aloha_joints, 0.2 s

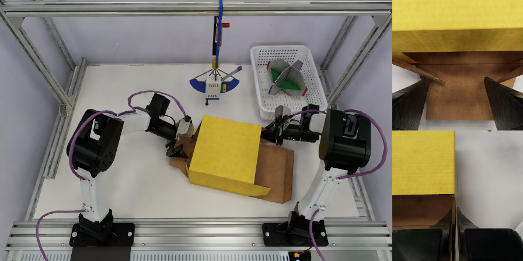R joints -13 114 57 -29 -80 -85, 348 -222 70, 24 96 -17, 97 -24 -2, 2. L joints -24 115 67 -22 58 69, 312 33 43, -17 -85 -51, -97 22 -4, 83. Camera -167 1 954, 51 1 -86, 0 -100 -1
[-0.422, 2.001, 1.168, -0.376, 1.008, 1.209, 0.99, -0.233, 1.982, 1.003, -0.513, -1.390, -1.477, 0.03]

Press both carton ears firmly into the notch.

[-0.420, 2.002, 1.156, -0.401, 1.039, 1.211, 1.00, -0.227, 1.988, 1.000, -0.501, -1.376, -1.472, 0.00]
